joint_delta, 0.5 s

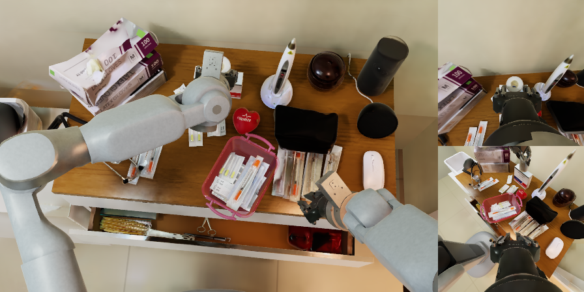R joints -81 -71 26 136 124 -6 -12, 347 -191 131, 30 27 -91, 67 -74 1, 19. L joints 148 66 -104 -86 -142 19 -58, 671 12 140, 64 -7 -77, -12 -99 -1, 55. Camera 86 -5 1305, 31 1 -95, 3 -100 0

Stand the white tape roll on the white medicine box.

R500500500500500500500501 L503500500504505497504459
